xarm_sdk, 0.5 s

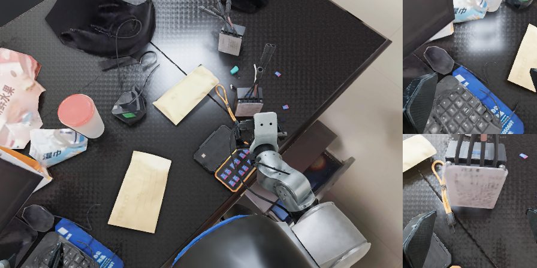R 254 -256 60, 78 -42 -47, -47 -88 2, 82. L 230 277 164, 73 -35 -59, -37 -93 9, 82. Camera 85 13 722, 30 -19 -93, -54 -84 0
right.set_servo_cartesian([254.2, -255.8, 60.1, 177.2, -62.1, -25.3])
right.set_gripper_position(850)
left.set_servo_cartesian([230.0, 277.2, 163.5, 171.1, -53.7, -14.4])
left.set_gripper_position(850)

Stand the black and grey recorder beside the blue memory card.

right.set_servo_cartesian([262.1, -251.8, 55.0, 178.5, -63.1, -26.2])
